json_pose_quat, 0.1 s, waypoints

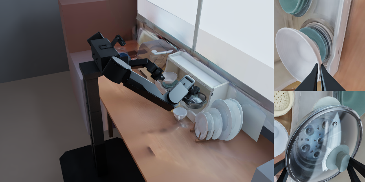R 689 -149 140, 42 10 -90, 84 33 43, 97. L 615 181 134, 61 3 -79, -79 -11 -61, 5. Base. Camera -250 -1417 1253, 31 77 -56, 93 -37 0
{"right": {"position": [0.689, -0.149, 0.140], "rotation": [0.145, 0.556, 0.801, 0.166], "gripper": 0.097}, "left": {"position": [0.615, 0.181, 0.134], "rotation": [0.223, -0.707, 0.630, -0.230], "gripper": 0.005}, "base": [0.000, 0.000, 0.000]}

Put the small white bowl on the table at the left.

{"right": {"position": [0.680, -0.146, 0.150], "rotation": [0.145, 0.560, 0.798, 0.170], "gripper": 0.084}, "left": {"position": [0.611, 0.182, 0.135], "rotation": [0.222, -0.708, 0.631, -0.228], "gripper": 0.000}}
